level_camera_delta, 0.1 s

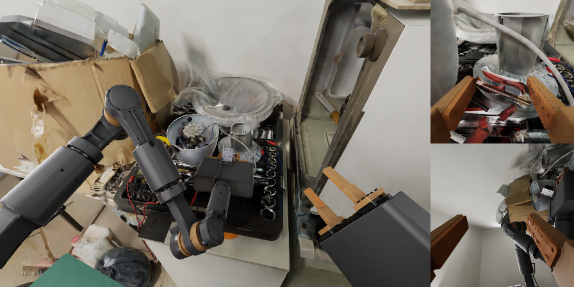R 146 273 191, -47 -18 87, -26 96 6, 49. L 12 443 431, 15 28 95, 98 4 -17, 44. Base. Head 24 44. Camera 506, -5 67 74, 100 7 0

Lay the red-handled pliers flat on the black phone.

R500500500500500500501 L500500500500500500489 E500500
